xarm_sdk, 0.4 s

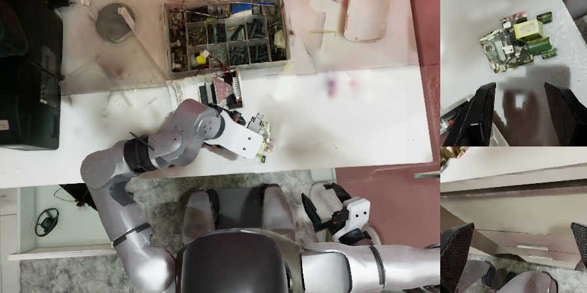R 109 -195 -12, 82 34 -46, 19 -92 -33, 81. L 243 -18 70, -2 -41 -91, -84 50 -20, 40. Camera 151 -6 703, 11 5 -99, -6 -100 -5
right.set_servo_cartesian([109.4, -194.6, -11.8, -143.8, -55.5, -19.3])
right.set_gripper_position(840)
left.set_servo_cartesian([243.3, -17.9, 69.9, -167.3, -21.1, -125.2])
left.set_gripper_position(413)

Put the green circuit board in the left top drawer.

right.set_servo_cartesian([109.4, -194.8, -11.7, -144.0, -55.5, -19.1])
right.set_gripper_position(849)
left.set_servo_cartesian([232.0, -41.5, 81.7, -174.4, -21.7, -114.1])
